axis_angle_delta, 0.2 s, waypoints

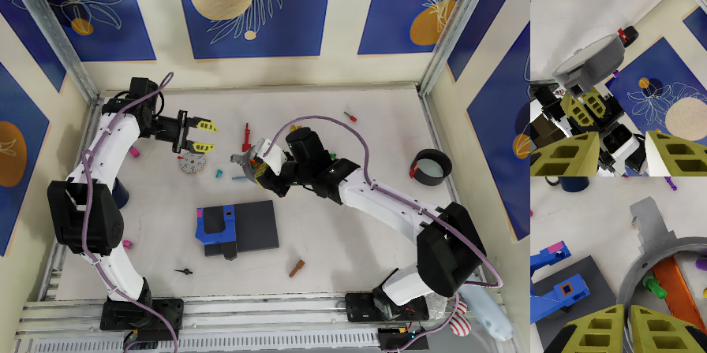R 292 4 192, 34 72 -60, 90 -43 -1, 4. L 359 111 264, 3 -92 -39, 77 -23 60, 29. Camera -175 -7 977, 51 0 -86, -3 -100 -1

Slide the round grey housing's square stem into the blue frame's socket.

right position: -3.5 -1.0 -4.0; rotation: -0.91 0.42 0.04 16.3; gripper: 0.0
left position: -1.5 1.0 -0.7; rotation: 0.18 -0.96 -0.24 17.3; gripper: 2.8
